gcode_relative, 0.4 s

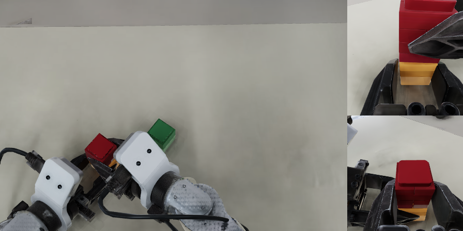R 280 102 58, 50 80 -33, 83 -55 -7, 32. L 277 109 22, 79 -52 -32, -55 -84 1, 32. Camera 84 -8 685, 38 2 -92, 6 -100 0

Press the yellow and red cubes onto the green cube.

T1 G91 G1 X2.2 Y-7.1 Z-9.6 A-4.2 B-0.1 C-2.1 S15.4
T2 G91 G1 X0.8 Y0.9 Z-0.1 A-0.1 B-0.2 C0.1 S15.3
